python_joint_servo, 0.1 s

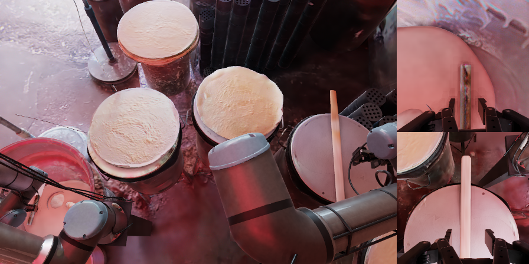R joints 19 -111 122 -100 -92 -66, 224 -578 982, -4 0 -100, 8 100 0, 56. L joints 156 -45 133 -177 -90 66, 42 737 568, -1 0 -100, -1 100 0, 40. Camera -31 -34 1775, 39 1 -92, 6 -100 1
right.servo_j([0.335, -1.931, 2.122, -1.748, -1.612, -1.147])
right.gripper.move(0.056)
left.servo_j([2.724, -0.787, 2.318, -3.094, -1.569, 1.153])
left.gripper.move(0.040)

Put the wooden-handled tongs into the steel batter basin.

left.servo_j([2.706, -1.043, 2.355, -2.881, -1.575, 1.136])
left.gripper.move(0.044)
